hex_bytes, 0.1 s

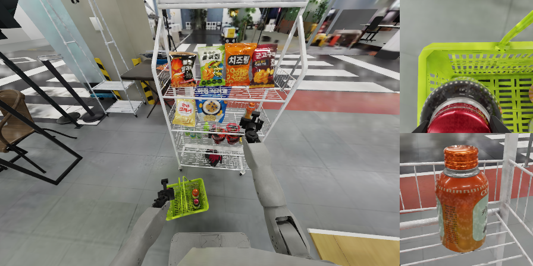R 352 498 603, 34 9 94, 94 -1 -34, 89. L -231 881 247, -11 83 54, 98 0 20, 38. Base. Camera 346, 0 73 68, 100 0 0

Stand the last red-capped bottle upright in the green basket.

8087F58268008008000127EC7FF824800800800FFF800800800
